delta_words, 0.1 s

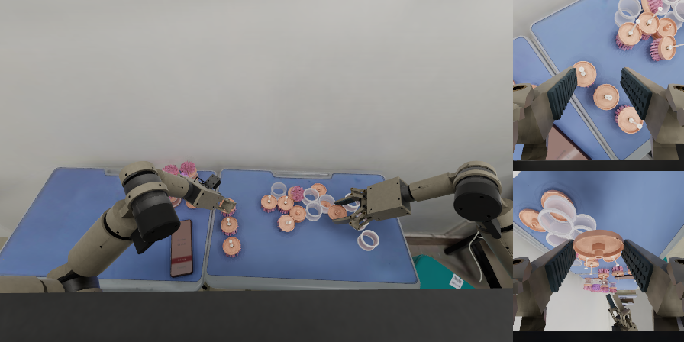R 232 620 320, -59 79 17, -25 2 -97, 50. L -89 601 346, 34 87 35, 80 -7 -59, 48. Base. Head 0 53. Camera 721, 0 80 60, 100 0 0

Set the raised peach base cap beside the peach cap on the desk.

R right 12 down 3 away 1 cw 1 close 13 L left 8 down 2 away 5 ccw 4 open 1 B500500500
